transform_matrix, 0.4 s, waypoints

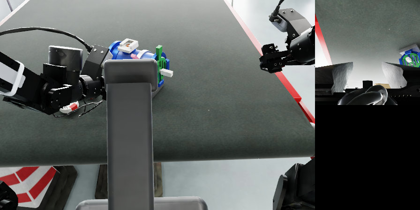R 314 -307 203, 62 16 -76, -26 97 -1, 60. L 366 88 123, 76 -44 -47, 51 86 1, 16. Camera -163 -18 507, 75 -2 -66, -3 -100 -1
right matrix: -0.737 -0.262 0.623 0.314 -0.205 0.965 0.164 -0.307 -0.644 -0.007 -0.765 0.203; gripper: 0.060
left matrix: -0.399 0.510 0.762 0.366 0.251 0.860 -0.444 0.088 -0.882 0.014 -0.471 0.123; gripper: 0.016

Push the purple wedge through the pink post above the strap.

left matrix: -0.414 0.500 0.760 0.377 0.247 0.866 -0.435 0.083 -0.876 0.008 -0.482 0.117; gripper: 0.000
